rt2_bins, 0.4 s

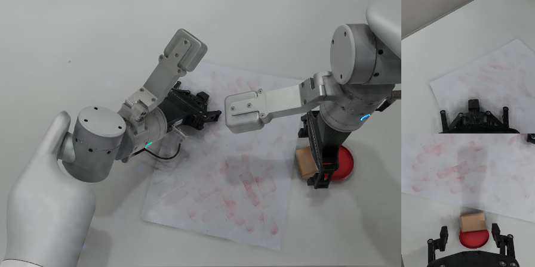R 570 -97 63, 2 8 -100, 99 10 3, 69. L 693 63 11, 63 -52 -58, -64 -77 0, 0. Camera 271 59 722, 45 1 -89, 1 -100 0

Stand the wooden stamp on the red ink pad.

0 129 129 127 123 133 137 0 128 128 128 128 128 128 255
